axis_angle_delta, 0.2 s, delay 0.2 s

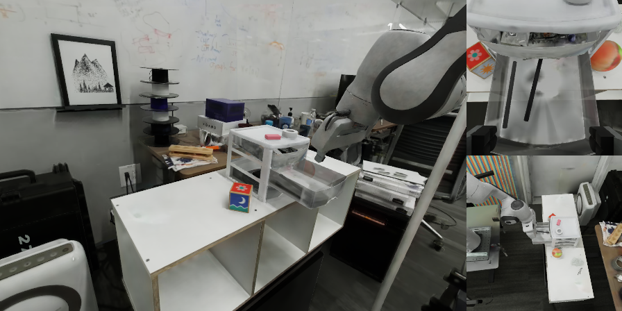R 520 -5 478, 30 1 -95, -2 -100 -1, 76. Camera 268 534 668, 71 -61 -37, -63 -78 7

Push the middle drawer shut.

position: -8.0 0.6 -7.6; rotation: -0.07 -1.00 -0.03 4.5; gripper: 7.8
